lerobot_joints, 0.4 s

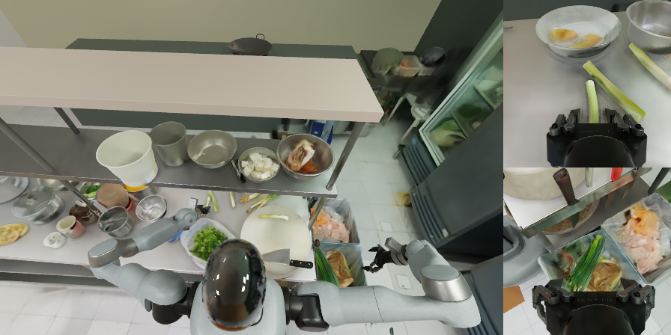R joints -72 -31 -20 87 61 18 -49, 269 -585 97, 20 32 -93, 84 -55 -1, 100. L joints 18 -23 46 -103 -94 23 -32, 567 275 10, 65 -11 -75, -17 -99 0, 45. Camera -116 -41 1249, 63 3 -77, 5 -100 0
{"right_j1.pos": -71.7, "right_j2.pos": -30.6, "right_j3.pos": -19.9, "right_j4.pos": 87.4, "right_j5.pos": 60.6, "right_j6.pos": 18.0, "right_j7.pos": -49.2, "right_grip.pos": 99, "left_j1.pos": 18.4, "left_j2.pos": -23.3, "left_j3.pos": 46.4, "left_j4.pos": -103.4, "left_j5.pos": -93.7, "left_j6.pos": 23.4, "left_j7.pos": -31.8, "left_grip.pos": 45}

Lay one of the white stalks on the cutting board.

{"right_j1.pos": -71.7, "right_j2.pos": -30.6, "right_j3.pos": -19.9, "right_j4.pos": 87.4, "right_j5.pos": 60.6, "right_j6.pos": 18.0, "right_j7.pos": -49.2, "right_grip.pos": 99, "left_j1.pos": 18.2, "left_j2.pos": -23.2, "left_j3.pos": 46.5, "left_j4.pos": -103.5, "left_j5.pos": -93.8, "left_j6.pos": 24.2, "left_j7.pos": -31.5, "left_grip.pos": 31}
